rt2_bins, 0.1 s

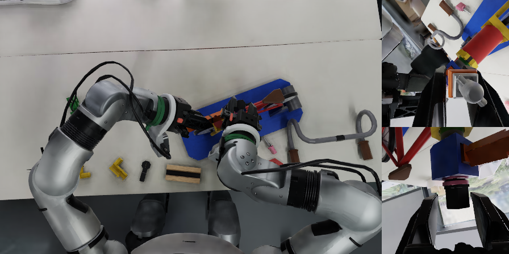R 319 -97 238, 77 -12 -63, 32 93 21, 31. L 282 -26 219, -7 -79 -61, 57 47 -67, 13. Camera 176 -7 862, 15 2 -99, 3 -100 -1

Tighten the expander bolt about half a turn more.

0 128 128 128 130 125 142 155 128 128 128 128 128 128 255
